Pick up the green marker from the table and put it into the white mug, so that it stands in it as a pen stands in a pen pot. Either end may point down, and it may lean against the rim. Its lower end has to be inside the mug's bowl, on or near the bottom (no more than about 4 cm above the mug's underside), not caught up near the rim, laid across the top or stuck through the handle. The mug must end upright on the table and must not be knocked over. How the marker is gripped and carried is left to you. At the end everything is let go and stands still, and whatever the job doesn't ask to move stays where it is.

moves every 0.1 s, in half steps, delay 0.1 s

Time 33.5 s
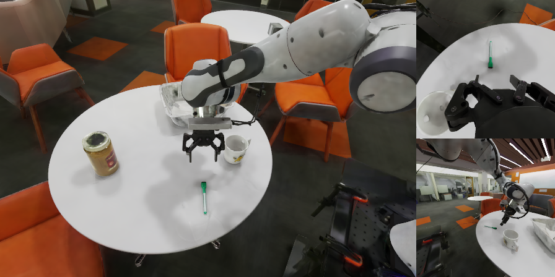C545 R504662374505588453400500490087e578539339

hold
hold
R503520477500502500460
R506538455500504500460
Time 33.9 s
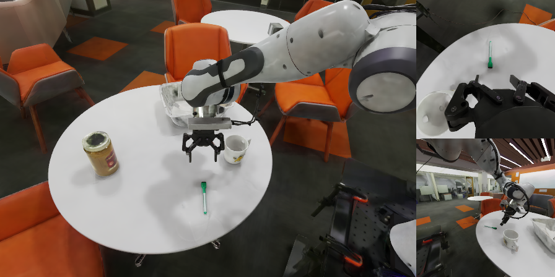C545 R503663374505588453400500491084e578540339

R508544450502504501460
R510554451504504500468
R512552456506502501478
R513546464506502501487
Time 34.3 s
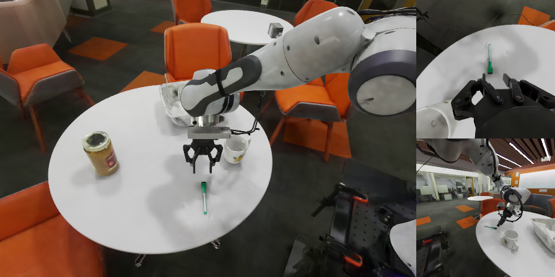C545 R504669366504587451400500492045e577541338

R511538472506502501500
R511530479506502501500
R508520489506502501500
R509518491506500501500
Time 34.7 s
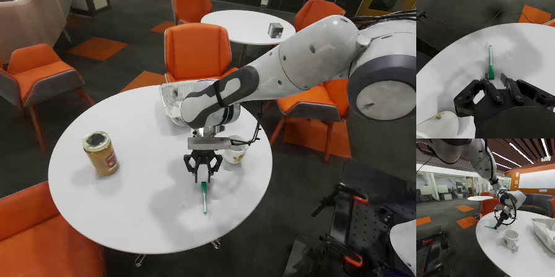C545 R504674362504587451400501493042e576541337

R508516493506500501500
R506518492505500503500
R507522490505500503500
R506520492506500501500
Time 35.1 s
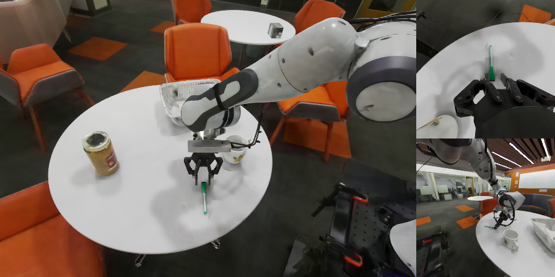C545 R505676361503587451400501494042e576542337

R508518493506498501500
R507516495506498501500
R505512498508498502500
R504510500507498504500
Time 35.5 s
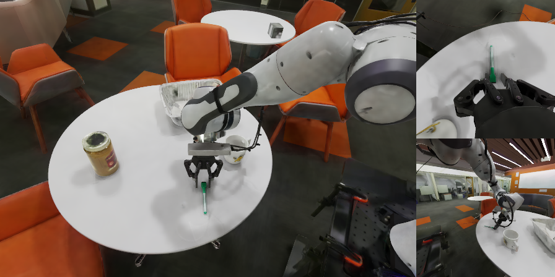C545 R505678360504587450400501494042e575543336

R504506500507498504500
R506506501505498503500
R506504501506498501500
R506504501506498501500
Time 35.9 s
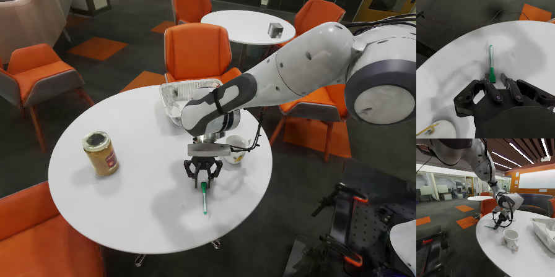C545 R505678360503587451400501494042e575543336

R507504499
R507500499
R507500499
R507500499
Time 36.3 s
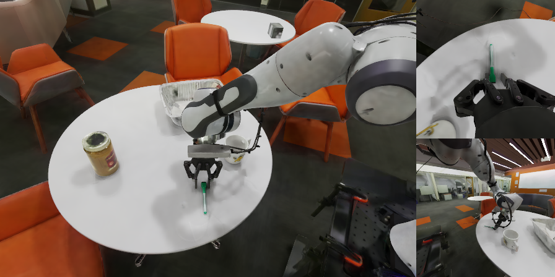C545 R504679360503588453400500494042e575542336

R507500499
R506500501
R506500501
R504500502
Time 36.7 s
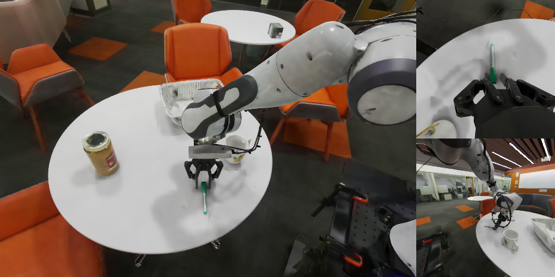C545 R505679360503588453400500493042e575542335

hold
hold
hold
R499500502499500502460
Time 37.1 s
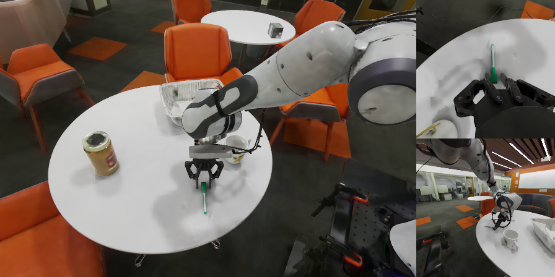C545 R506679360503588453400500493042e575541335

R499500502499500502460
R497500501499500502462
R495502497499500502471
R493502496499502502481
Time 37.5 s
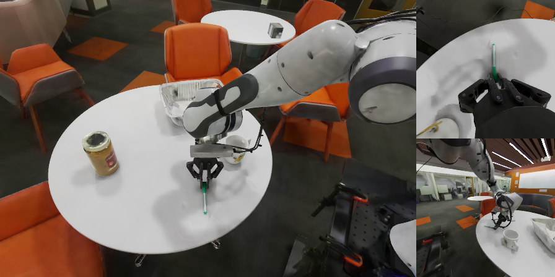C545 R506678360504588453400500493018e575541335

R493502496499502502482
R493502496500502500482
R495502497500500500482
R496502498
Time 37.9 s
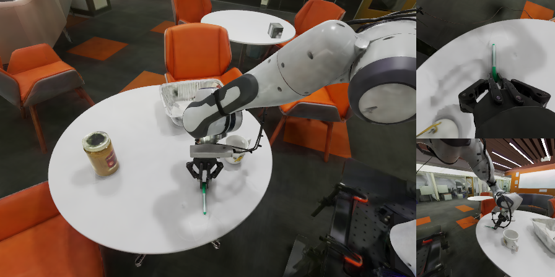C545 R506678360503588453400500494018e575541335

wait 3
R499480502
R500456504503502499490
R506420510515512492490
R511384517525520486490
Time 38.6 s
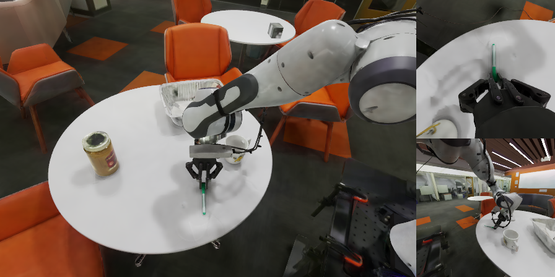C545 R505678360502589454400500494018e575540334

R526362523535528480490
R540352523540530476490
R554358526543530475490
R563370531543532475490
